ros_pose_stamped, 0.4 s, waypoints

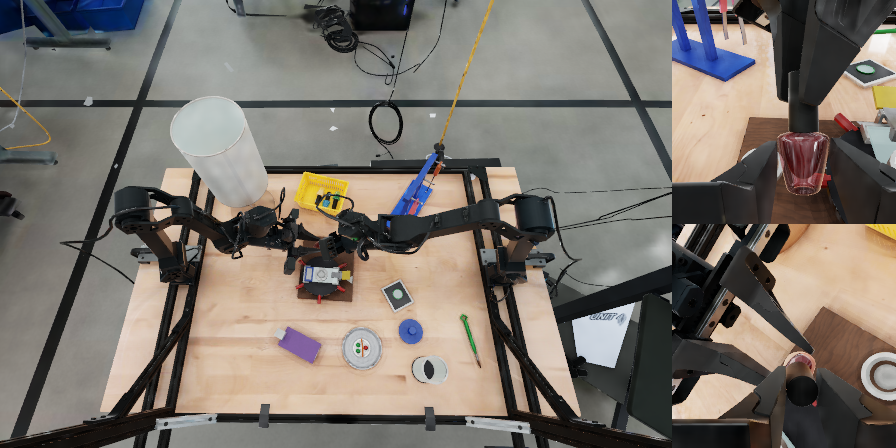R 68 37 109, 21 72 -67, 53 -66 -54, 14. L 68 68 84, -1 -93 -36, -100 0 2, 26. Camera -253 6 932, 41 1 -91, 1 -100 -1
right_pose: {position: {x: 0.0677, y: 0.0373, z: 0.1091}, orientation: {x: -0.886, y: -0.218, z: -0.206, w: 0.353}}
right_gripper: {position: 0.0144}
left_pose: {position: {x: 0.0681, y: 0.0684, z: 0.0843}, orientation: {x: 0.584, y: -0.580, z: 0.396, w: 0.407}}
left_gripper: {position: 0.0261}

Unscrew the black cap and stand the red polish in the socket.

right_pose: {position: {x: 0.0675, y: 0.0372, z: 0.1087}, orientation: {x: -0.840, y: -0.333, z: -0.242, w: 0.353}}
right_gripper: {position: 0.0000}
left_pose: {position: {x: 0.0681, y: 0.0685, z: 0.0840}, orientation: {x: 0.584, y: -0.580, z: 0.396, w: 0.407}}
left_gripper: {position: 0.0125}
